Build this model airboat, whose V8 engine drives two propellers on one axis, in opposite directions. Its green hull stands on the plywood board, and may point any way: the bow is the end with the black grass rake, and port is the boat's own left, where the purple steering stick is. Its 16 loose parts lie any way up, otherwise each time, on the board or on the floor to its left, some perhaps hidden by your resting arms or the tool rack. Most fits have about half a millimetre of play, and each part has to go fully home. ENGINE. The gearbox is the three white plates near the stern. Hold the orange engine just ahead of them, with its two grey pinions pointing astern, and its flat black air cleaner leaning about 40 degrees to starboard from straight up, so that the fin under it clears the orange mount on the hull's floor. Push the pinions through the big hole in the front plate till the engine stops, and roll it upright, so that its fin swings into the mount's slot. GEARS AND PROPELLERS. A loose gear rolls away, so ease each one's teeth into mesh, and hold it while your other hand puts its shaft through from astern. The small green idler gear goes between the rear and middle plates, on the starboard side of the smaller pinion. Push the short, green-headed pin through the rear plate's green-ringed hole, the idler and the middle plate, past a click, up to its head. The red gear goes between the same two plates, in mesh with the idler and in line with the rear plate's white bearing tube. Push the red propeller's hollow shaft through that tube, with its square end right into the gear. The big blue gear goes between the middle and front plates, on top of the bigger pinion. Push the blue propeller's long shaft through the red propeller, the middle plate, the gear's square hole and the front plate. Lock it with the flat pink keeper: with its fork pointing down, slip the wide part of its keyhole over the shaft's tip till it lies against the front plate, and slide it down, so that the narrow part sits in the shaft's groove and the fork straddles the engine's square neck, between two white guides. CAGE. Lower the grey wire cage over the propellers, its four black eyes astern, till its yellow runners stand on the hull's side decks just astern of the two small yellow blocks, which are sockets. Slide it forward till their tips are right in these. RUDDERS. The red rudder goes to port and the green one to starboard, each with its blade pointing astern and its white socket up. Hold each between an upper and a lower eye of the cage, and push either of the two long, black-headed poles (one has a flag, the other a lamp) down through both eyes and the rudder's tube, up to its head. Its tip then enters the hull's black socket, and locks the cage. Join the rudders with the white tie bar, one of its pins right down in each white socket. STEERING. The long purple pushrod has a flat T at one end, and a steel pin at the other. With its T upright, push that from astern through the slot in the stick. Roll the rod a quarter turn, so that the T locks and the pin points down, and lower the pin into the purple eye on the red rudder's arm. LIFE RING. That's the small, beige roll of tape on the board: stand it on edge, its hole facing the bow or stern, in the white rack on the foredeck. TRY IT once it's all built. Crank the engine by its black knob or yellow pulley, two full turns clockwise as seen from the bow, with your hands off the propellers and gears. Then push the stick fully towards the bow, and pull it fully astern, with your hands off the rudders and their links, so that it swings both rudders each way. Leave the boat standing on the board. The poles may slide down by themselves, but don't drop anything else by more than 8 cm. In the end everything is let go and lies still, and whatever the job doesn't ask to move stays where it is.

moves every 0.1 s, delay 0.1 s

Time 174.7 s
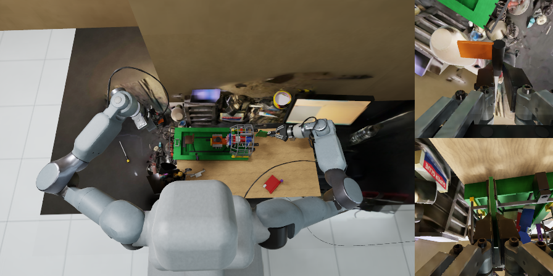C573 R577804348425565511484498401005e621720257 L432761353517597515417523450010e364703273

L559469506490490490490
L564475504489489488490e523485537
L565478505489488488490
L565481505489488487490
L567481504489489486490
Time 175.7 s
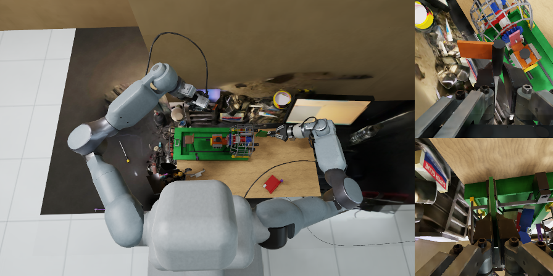C573 R577804348425565511484498401005e621720257 L502737355559581493457523413010e390696305

L569495497489489487490
L570497494489490487490
L570499494489490487490e534528509
L571501493489490487490e536530506
L569503493489489488490
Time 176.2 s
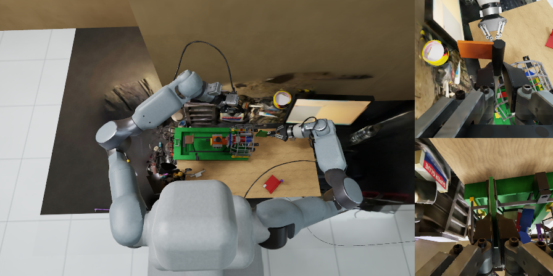C573 R577804348425565511484498401005e621720257 L540735353577563492481512403010e407709311

L559515492489491489490
L549526492491493490490
L524535496495496495490e509520493
L504536496498499498490e494506495
L494530502
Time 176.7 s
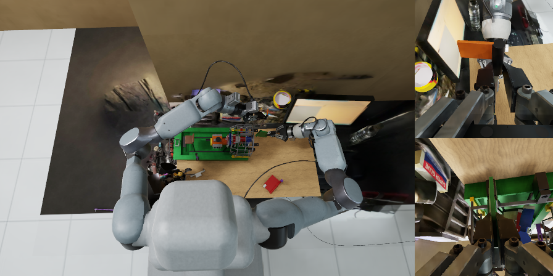C573 R577804348425565511484498401005e621720257 L563745349587550495494501400010e421724309

L496524499
L499511498
L499504500e497496501
Le498495502
hold
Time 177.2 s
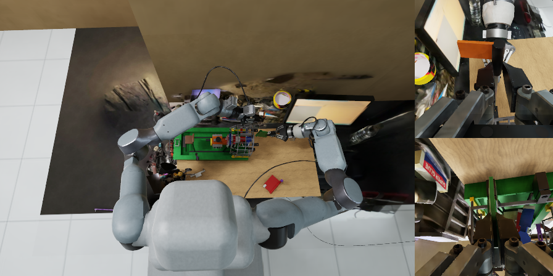C573 R577804348425565511484498401005e621720257 L562753349587550495494500400010e419725308

hold
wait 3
R497500500
R494500501
R494500500
R494502499e502492504
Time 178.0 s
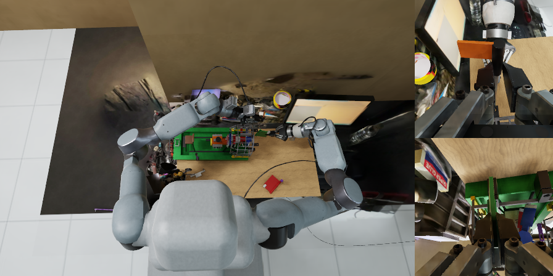C573 R577804349425565511484499401005e621719257 L562753349587550495494501400010e419725309

R493504499e503491504
R493502498499499497495
R491499499500499495495
R493499499500499497495
R492499498500499497495
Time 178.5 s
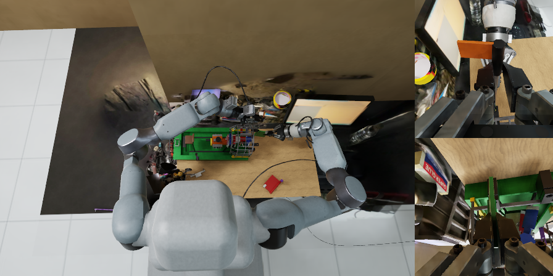C573 R574804349428568511484499401005e622716258 L562753349587550495494501400010e419725309

R493499499500500495495e505488500
R493499498500499497495e504489501
R495500497
R497500498
R498500499
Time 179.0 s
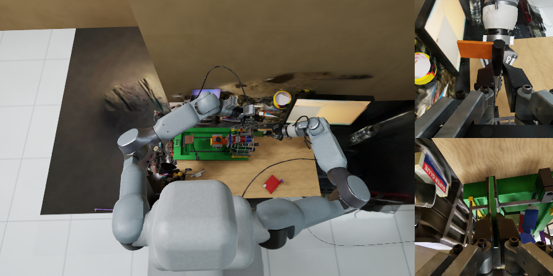C573 R572804349431571511484499401005e624713258 L562753349587550495494501400010e419725309

hold
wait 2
L500503499
L500506498499501500490
L500506498
L501506499e497492503
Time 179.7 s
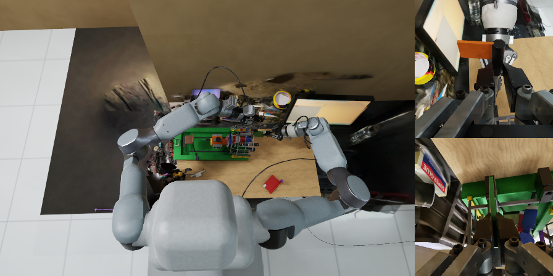C573 R572804349431571511484499401005e624713258 L562754349587550495494500400010e418725309

L501507498e497491504
L499508501
L499508500
L500507500
L500507500
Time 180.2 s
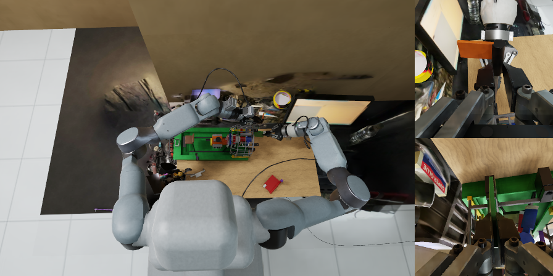C573 R572804349431571511484499401005e624713258 L562757349587550494493500400010e418723309

L500507500e498493503
L501507499e498492503
L500507500
L500508500
L500510500
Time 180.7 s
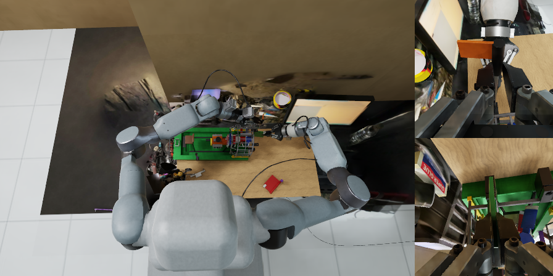C573 R572804349431571511484499401005e624713258 L562759349587549494493500400010e418721310

L499509499
L500505499
L500502499
Le499496502
hold
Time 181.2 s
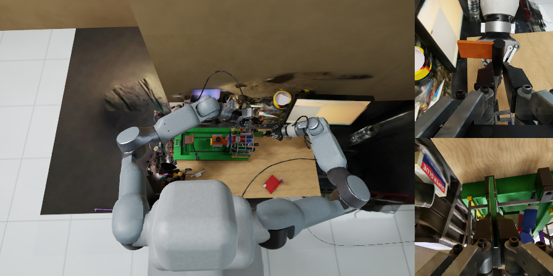C573 R572804349431571511484499401005e624713258 L562761349587549494494500400010e418722310

hold
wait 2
L500503500
L500506500
L500507500
L500507500
